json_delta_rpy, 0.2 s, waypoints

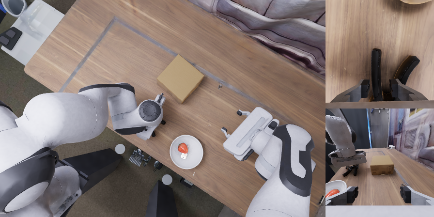R 586 -205 171, 17 83 -54, 98 -20 0, 77. L 441 72 33, 0 1 -100, -99 -11 0, 35. Camera 395 -4 961, 12 6 -99, 53 -85 1

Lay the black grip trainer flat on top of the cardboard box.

{"right": {"position": {"x": 0.4, "y": 0.0, "z": -0.1}, "rotation": {"roll": -0.2, "pitch": 0.0, "yaw": 0.1}, "grip": 1.00}, "left": {"position": {"x": 6.8, "y": -5.2, "z": -16.1}, "rotation": {"roll": -0.1, "pitch": 0.1, "yaw": 0.5}, "grip": 0.45}}
